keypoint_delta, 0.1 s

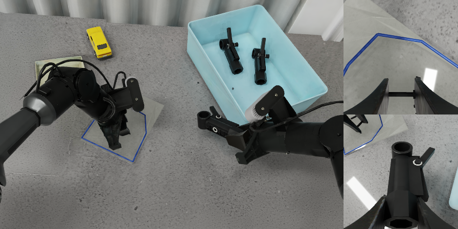R 201 587 304, -53 76 38, 70 15 70, 30. L -44 688 368, 38 92 11, 23 2 -97, 24. Camera 714, 9 86 51, 99 -11 0

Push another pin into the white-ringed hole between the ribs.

R500500500521504521479496479 L501497501510492509527493463
